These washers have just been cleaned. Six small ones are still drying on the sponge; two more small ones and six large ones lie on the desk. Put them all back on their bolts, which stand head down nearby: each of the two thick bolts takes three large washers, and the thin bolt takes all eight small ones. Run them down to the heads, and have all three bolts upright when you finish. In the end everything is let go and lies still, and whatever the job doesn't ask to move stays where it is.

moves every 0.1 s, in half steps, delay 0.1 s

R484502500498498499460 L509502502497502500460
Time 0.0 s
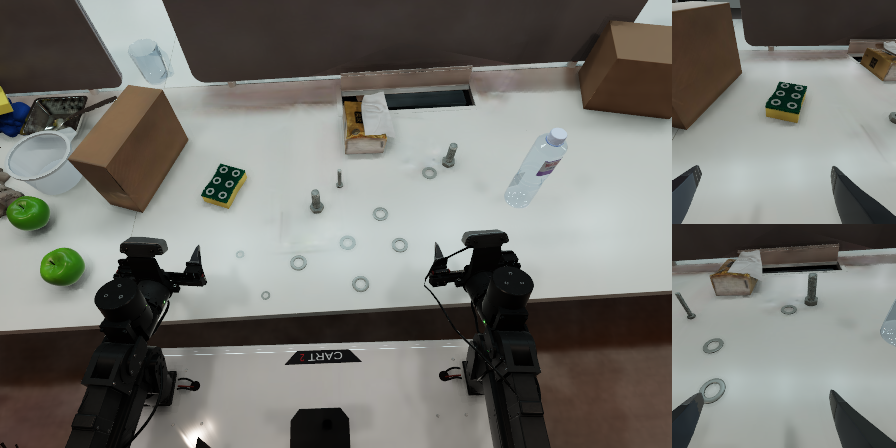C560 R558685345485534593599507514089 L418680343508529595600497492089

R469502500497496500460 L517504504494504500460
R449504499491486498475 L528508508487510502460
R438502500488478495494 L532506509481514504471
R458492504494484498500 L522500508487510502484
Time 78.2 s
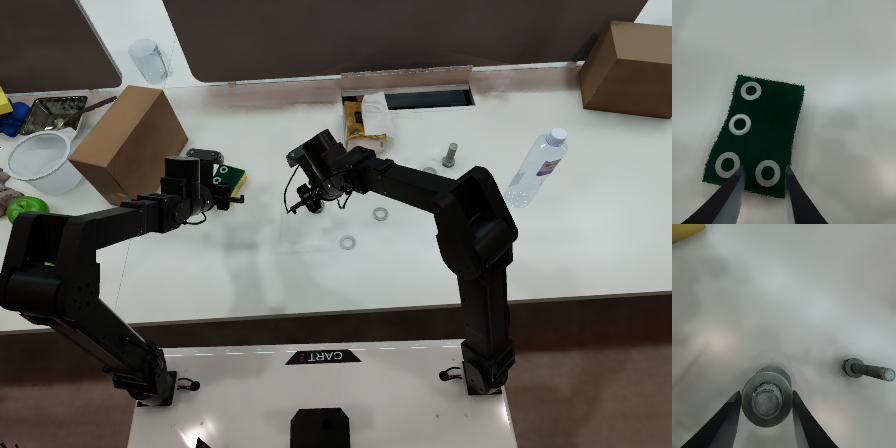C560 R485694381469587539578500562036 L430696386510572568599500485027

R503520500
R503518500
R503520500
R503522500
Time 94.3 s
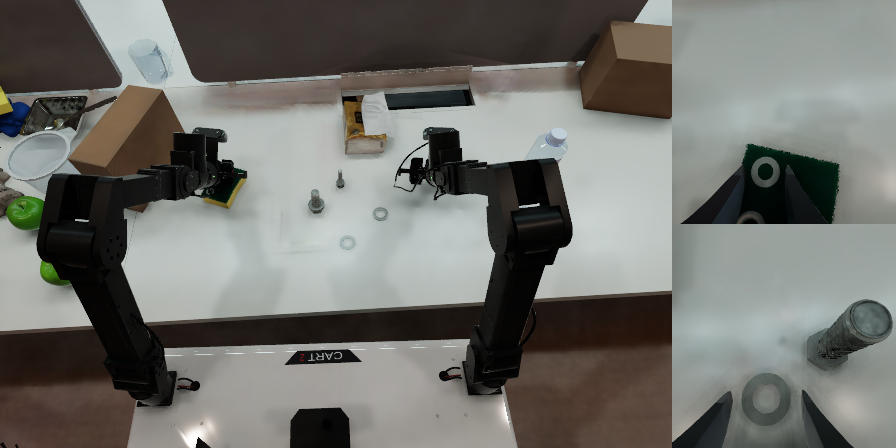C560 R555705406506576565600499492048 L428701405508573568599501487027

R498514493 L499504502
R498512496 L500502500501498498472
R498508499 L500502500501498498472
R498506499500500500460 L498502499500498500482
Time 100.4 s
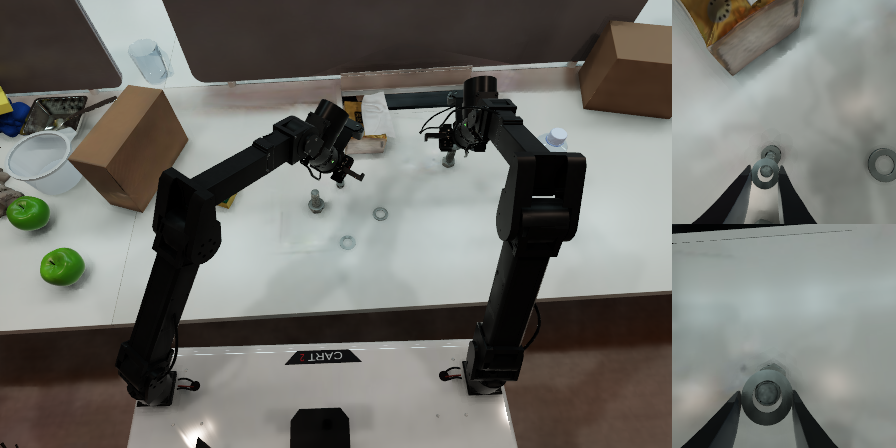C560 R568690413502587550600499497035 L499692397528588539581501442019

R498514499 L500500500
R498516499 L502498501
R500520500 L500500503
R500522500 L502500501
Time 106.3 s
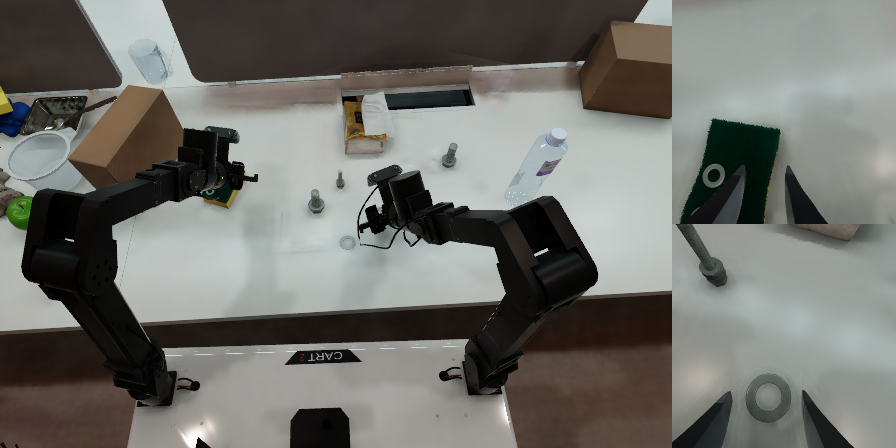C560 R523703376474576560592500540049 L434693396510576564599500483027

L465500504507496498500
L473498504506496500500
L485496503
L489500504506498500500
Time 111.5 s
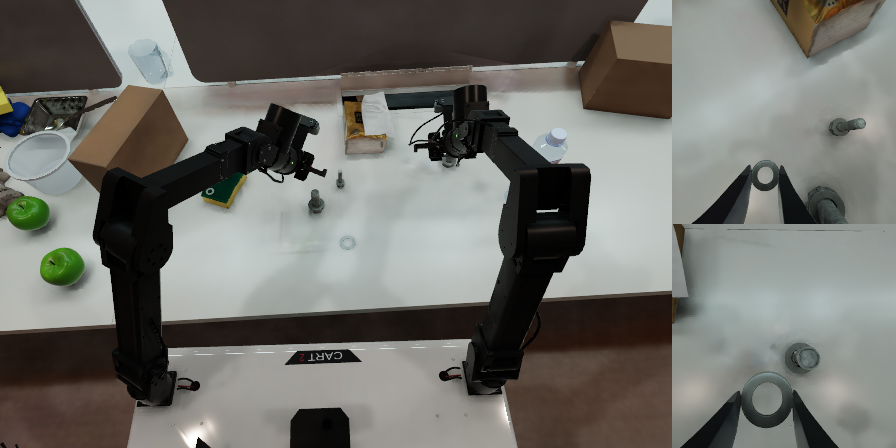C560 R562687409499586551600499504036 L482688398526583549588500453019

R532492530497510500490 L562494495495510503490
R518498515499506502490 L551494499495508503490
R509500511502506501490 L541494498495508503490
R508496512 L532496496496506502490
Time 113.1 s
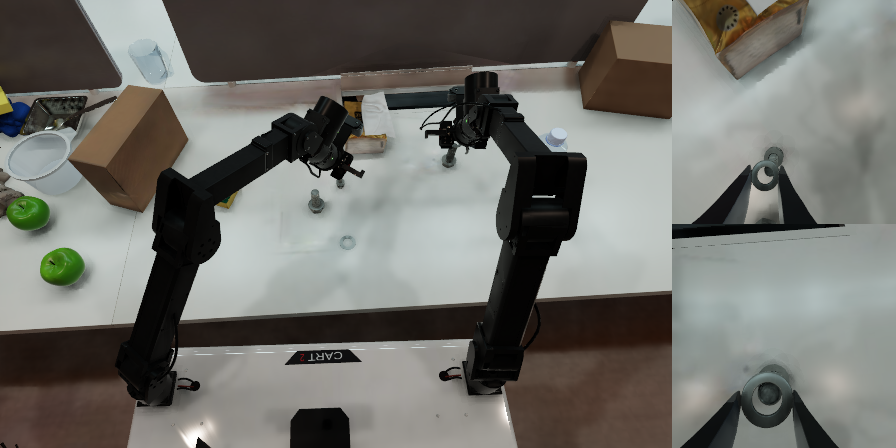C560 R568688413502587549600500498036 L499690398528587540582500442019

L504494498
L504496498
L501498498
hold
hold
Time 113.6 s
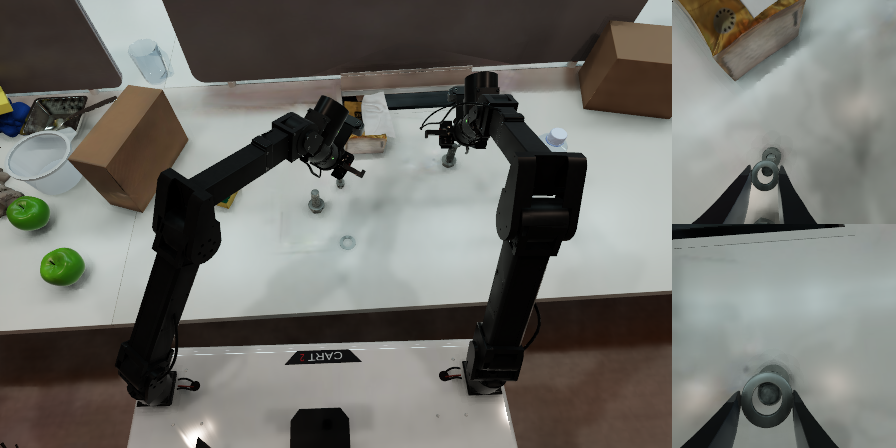C560 R568688414502587550600500498036 L500689397528587540581500442019

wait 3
R501504498 L498502499
R501506496 L498504499
R500508497 L500504500
R500508500
R500508503 L502498501
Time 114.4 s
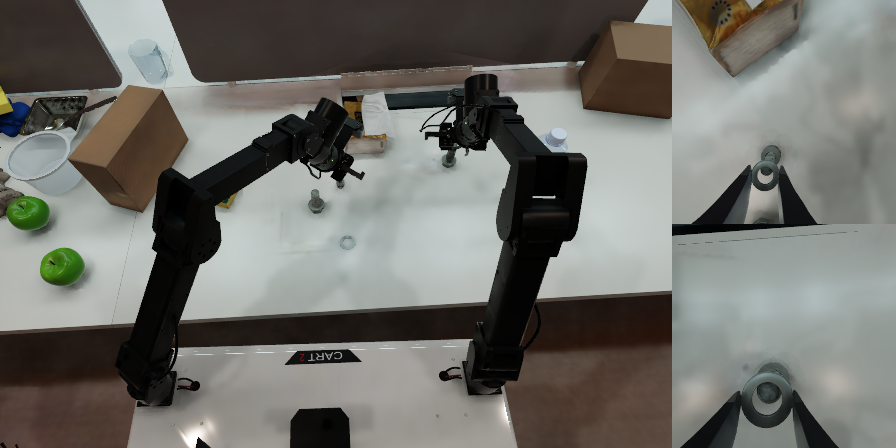C560 R568689413502587550600500498036 L499691397528588539581500442019

R500508500 L500500500
R500510500
R500512500 L500496503
R500510500 L500498503
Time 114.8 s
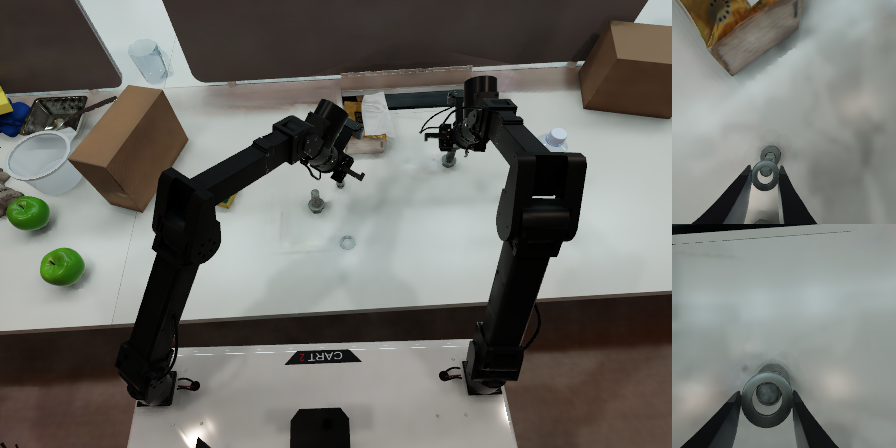C560 R568689413502586550600500498036 L499691397528588539581500442019

R500512500 L502500501
R500514500 L500504503
R500516500 L500504500
R500520500 L499504502
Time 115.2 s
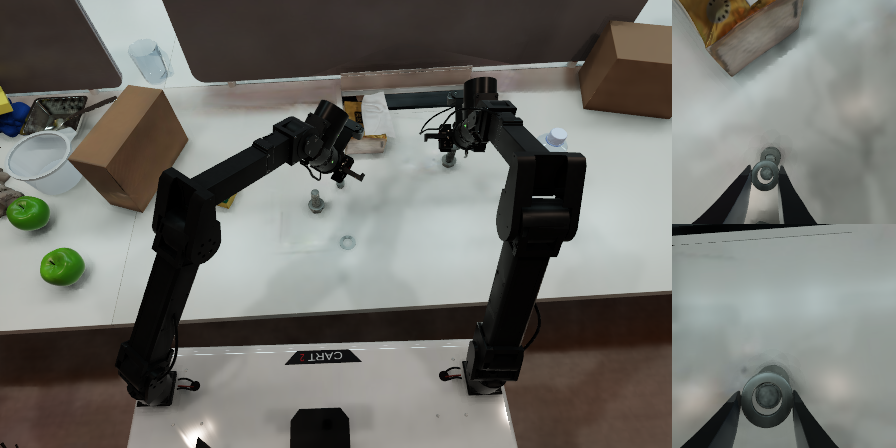C560 R568690413502586551600499498036 L500692397528587539581500442019

R500524500 L500504503
R500524500 L500504503
R500524500 L500506503
R499520502 L500506503
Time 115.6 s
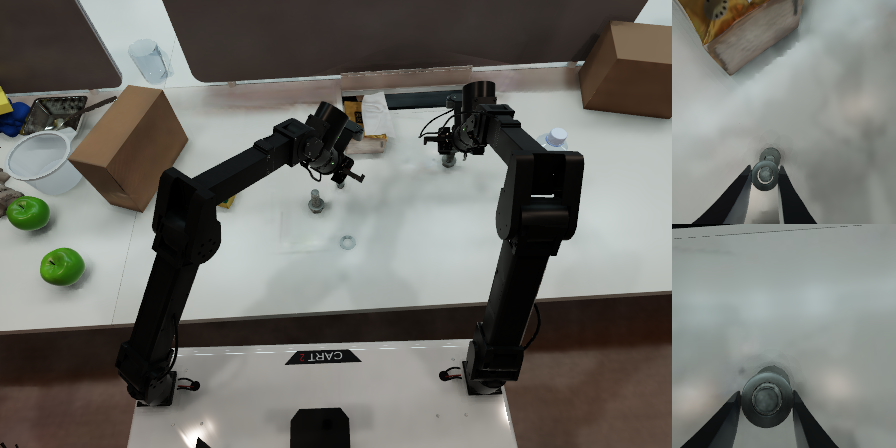C560 R568693413502586551600499498036 L500693397528587539581500442019

R500520500 L500508503
R500522500 L500512503
R500520500 L499512502
R500520500 L500514503
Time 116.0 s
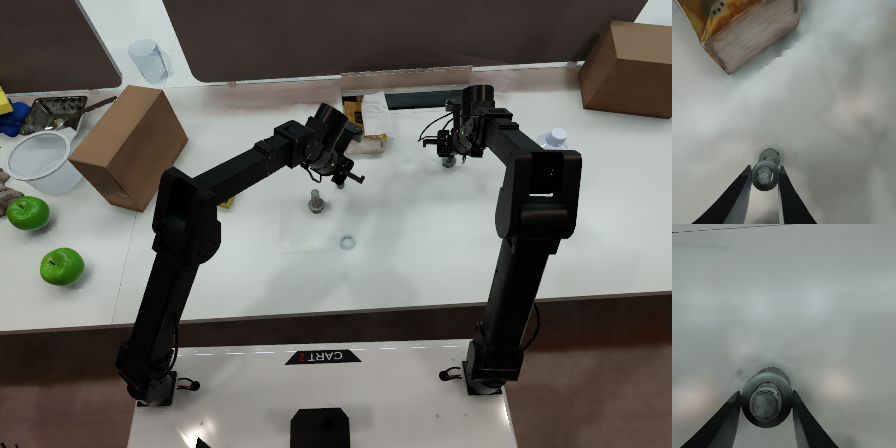C560 R568695413502586550600499498036 L500694397529587540581500442019

R500520500 L500518503
R500520500 L500516503
R500520500 L499518502
R500522500 L499520502
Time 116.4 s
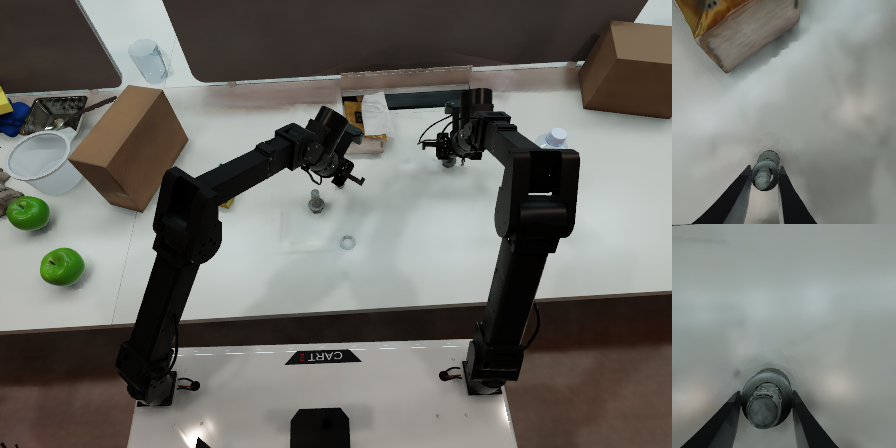C560 R568697413502586550600499498036 L500696397529587540581500442019

R498520499 L500516503
R498520499 L500516503
R500520500 L500518503
R500520500 L499518502
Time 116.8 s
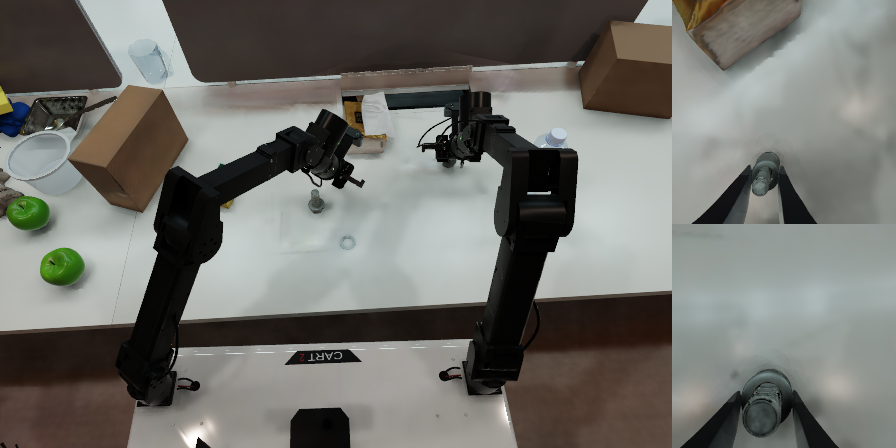C560 R568699413502586551600499498036 L500698397529587540581500442019

R500516500497500500514 L499514502500500500514
R500512500497500500514 L500510503500500500509
R500510500497500500511 L500506503500500500506
R500508500 L499506502
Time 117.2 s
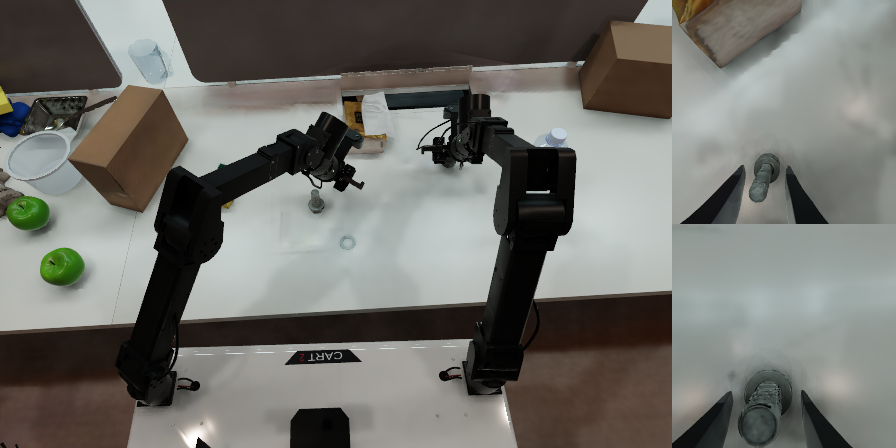C560 R568701413502587550600499498048 L500699397529587540581500441028

R498506499 L499504502
R498508499 L499504502
R500506500 L499504502
R500504500 L500504500
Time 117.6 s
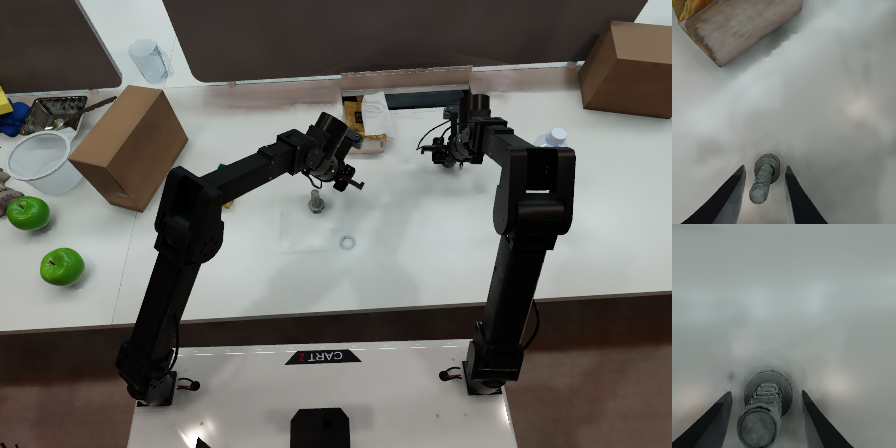C560 R568701413502587550600500497048 L500700397529587540581500442027

hold
hold
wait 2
R499490489500498500500 L498486496
R498480477500496500500 L494470492503498500500
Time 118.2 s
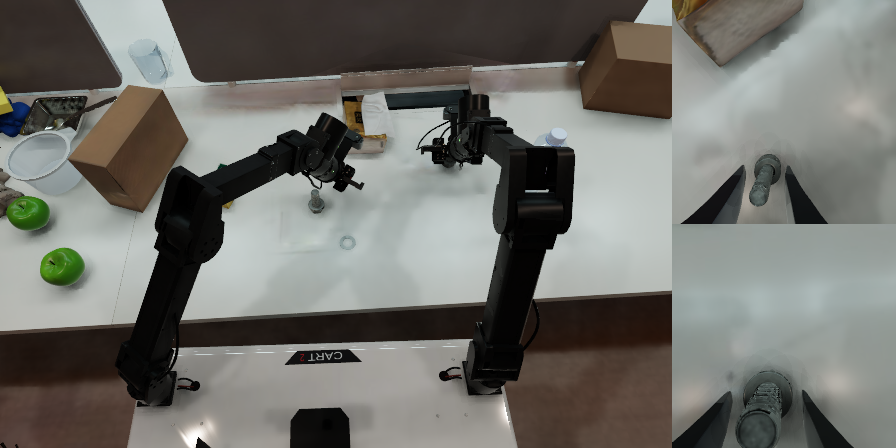C560 R568702413502587549600500497048 L500700397529587540581500442027

R481478463503486500500 L489444485504490498500
R464478456507478501500 L489418483507484495500
R469486471507482501500 L492438488505486497500
R459490474507484501500 L478468492504488498500
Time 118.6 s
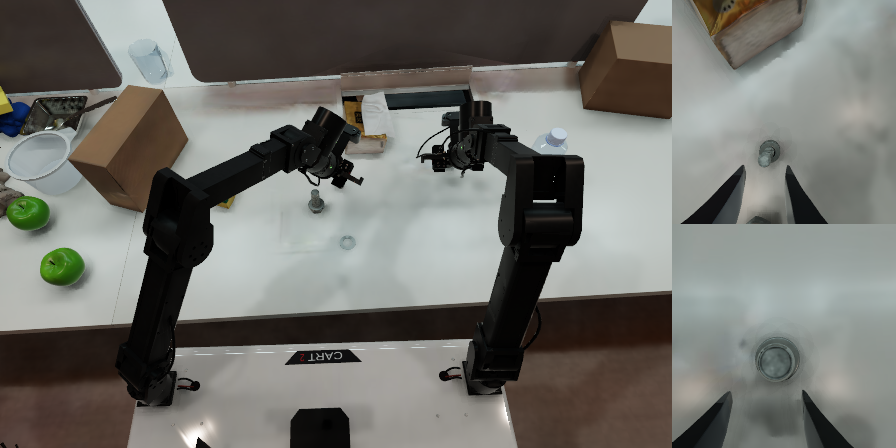C560 R565699406499587550600499504048 L499691395528586543584500445027

R450492463507482501500 L461486493504486498500
R441492458507482501500 L459478496505486497500
R441492461509482502500 L446474505510484495500
R443494459509482502500 L432484503510484495500
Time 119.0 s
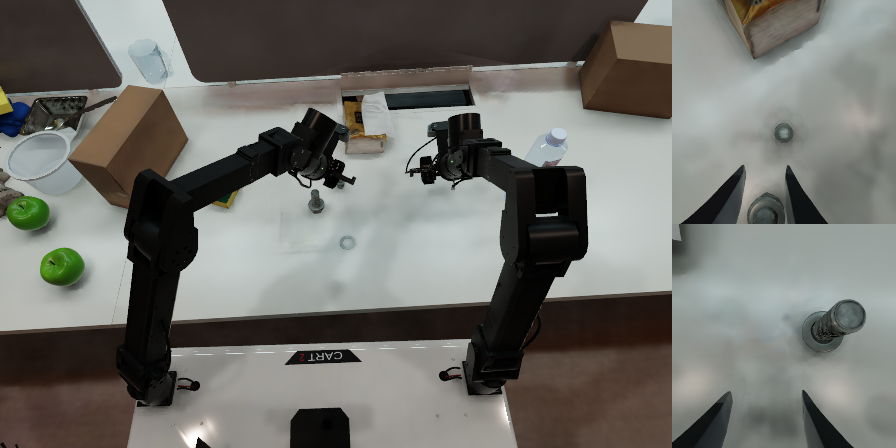C560 R556698398493586551599500513048 L492689393526585546587500451027

R441494458507482501500 L423490501508484496500
R438494458507480501500 L424488504508486496500
R440496460509482502500 L424488504510486495500
R441498458509482502500 L425492502510486495500
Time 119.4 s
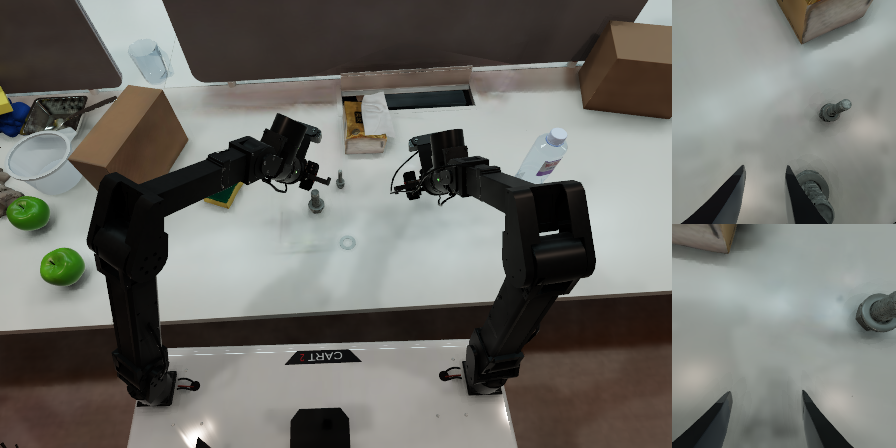C560 R544698388486584553597500526048 L475689392522583552592500461027

R441496458509482502500 L426494501508488496500
R441496458506482502500 L426494501510488498500
R441498458506484502500 L426494501510488498500
R442500457506484502500 L428494502510488498500
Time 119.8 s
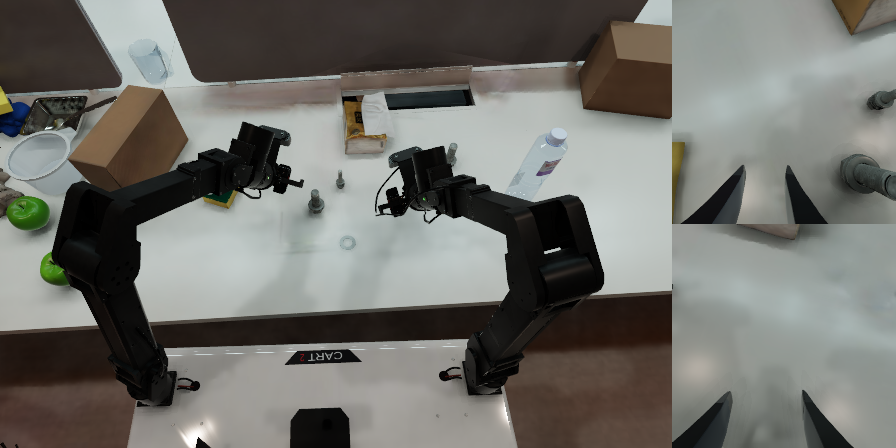C560 R534699381480582553593500536048 L462690391518581556595501468027

R442500457507484504500 L428496502508488496500
R441498458507484504500 L425496502508488496500
R441498458507486504500 L426498501510488498500
R441500458507486504500 L426500501510490498500
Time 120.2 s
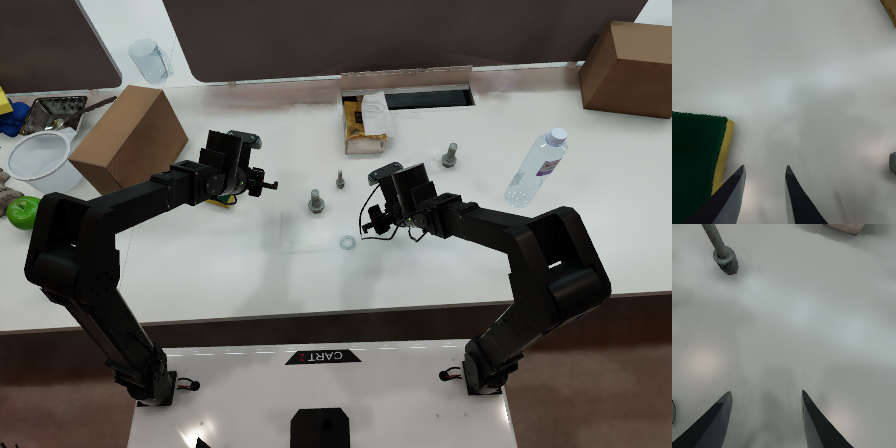C560 R523699372472580553589500546048 L447691390514578560597501477027

R444502458506486502500 L428500502510490498500
R446502462506486502500 L431500502510490498500
R455502467506488502500 L441498502508490499500
R462502473505490504500 L453498503507492498500
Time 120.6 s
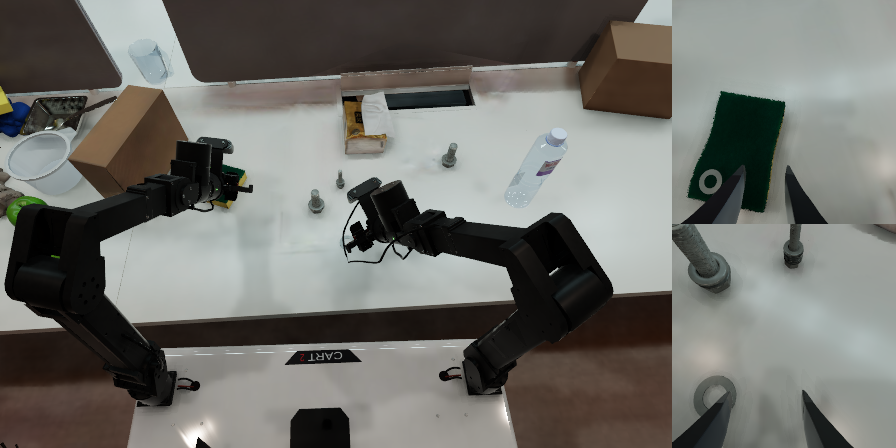C560 R512700363467579552584499555048 L433693389510576564599500484027

R468500479505492504500 L463498503506494500500
R474498484505494504500 L469498503506496500500
R485500490 L482496503
R490504494503496503500 L487498502
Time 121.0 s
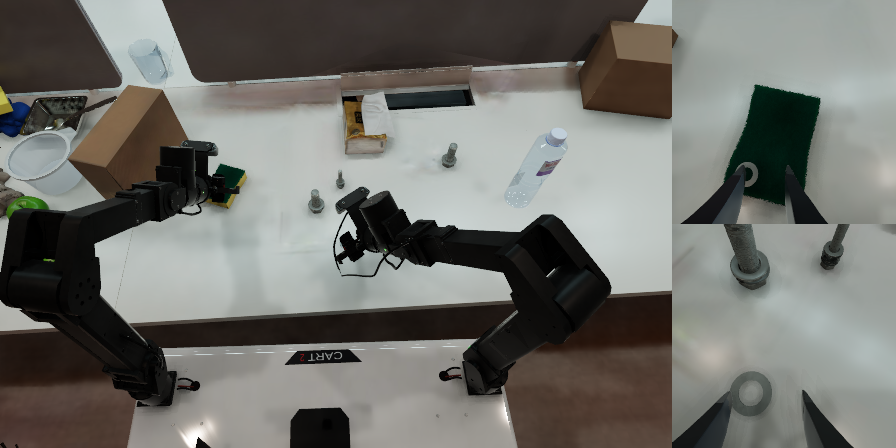C560 R507701359463577551580500559048 L426694389507575566599501489027

R490506494 L489500501504498498500
R488508493502494501500 L486504501
R488508493503494500500 L487504502506496500500
R488508493502494501500 L489504504506496500500
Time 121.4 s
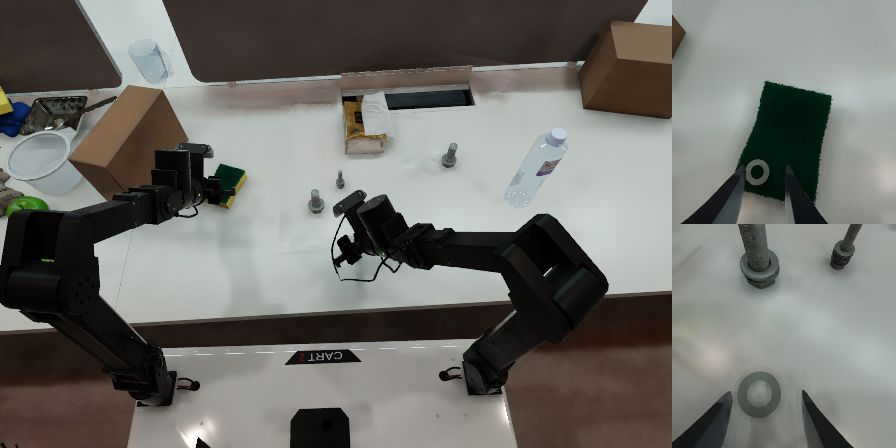C560 R505702358461577551579500561048 L424695389507574567599500490027

R488510493502494501500 L487504502
R492508494502494501500 L487502502
R494504495 L493502502
R496500499
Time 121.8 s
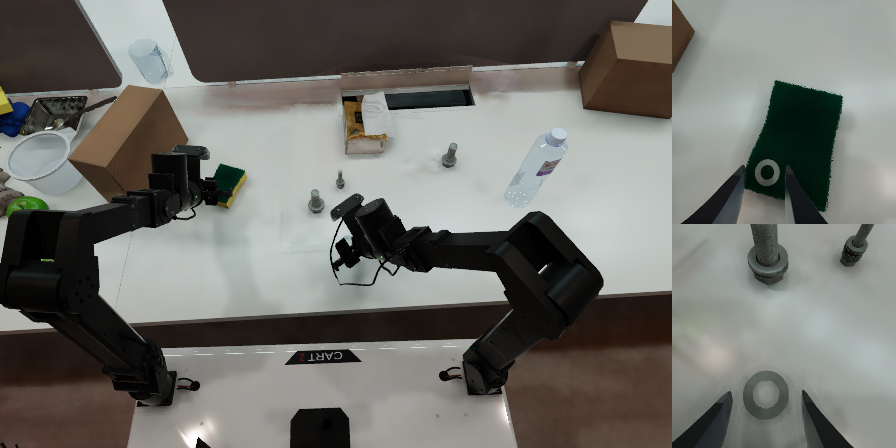C560 R504703357460576551578500562048 L422696389506572569600500491027

R496500499
hold
hold
hold
hold
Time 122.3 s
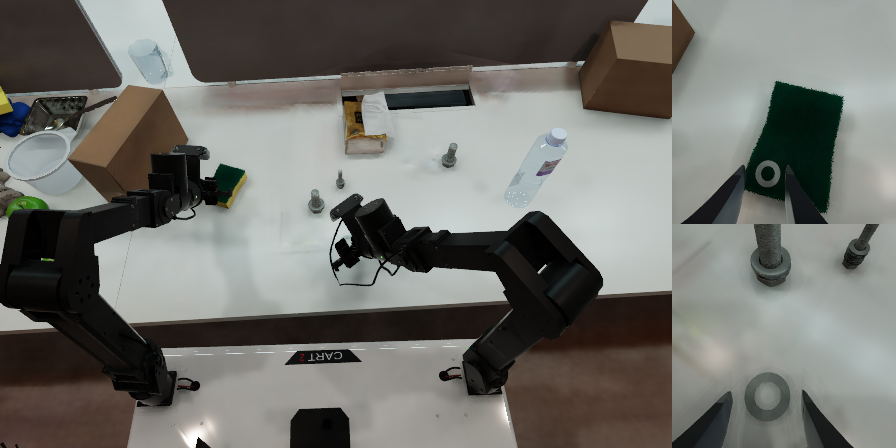C560 R503703357459576551578500563048 L422696389506572569600500491027

hold
R498510499 L501510498
R497520500 L500518497
R497520500 L498522499
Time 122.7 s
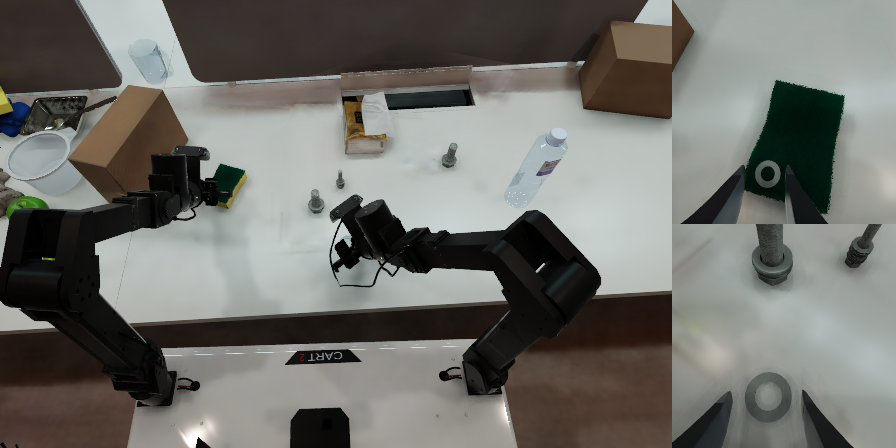C560 R503705357459576550577500563048 L422698389506572569600500491027

R499514502 L500518503
R500510500 L500514503
R503506497 L502512501
R503504497 L502508501
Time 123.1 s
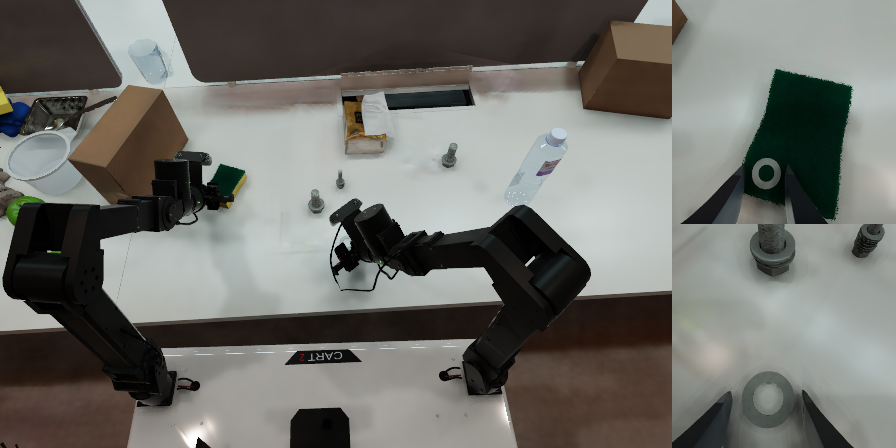C560 R503707357459576551577500563048 L422701389506572569600500491027

R503504497 L500504500
R504504495500500497460 L500502500500498500472
R504504495500500497460 L501502498500498500472
R506504500500502497465 L500504497499498502482
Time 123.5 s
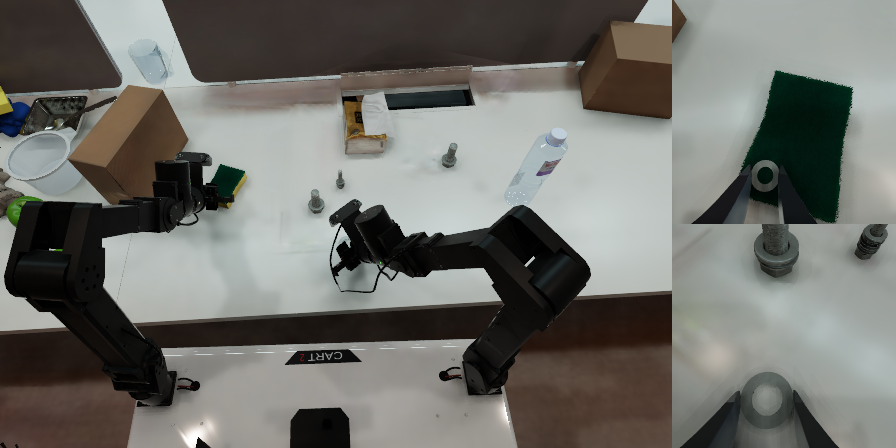C560 R503707357458575551577500564036 L422701389506572569600500491019

R506506500500502497465 L500502497499498502482
R506504500500502497465 L500502497497500500482
R504496501 L501490498
R503488503 L500476500
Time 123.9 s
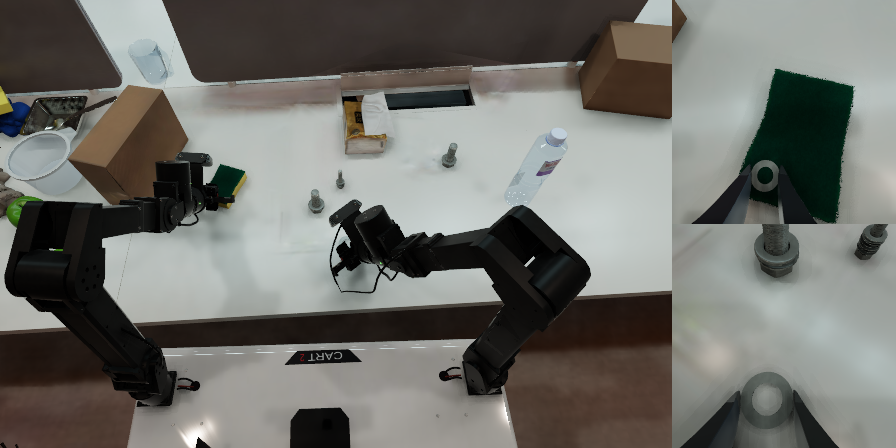C560 R503707357458575551577500564036 L422701389505572569600501491019

R509480511498504499490 L512470502
R513472519 L523468504500502500490
R526466535500510503490 L549472507497510500490
R539466544499516502490 L566474509494516500490
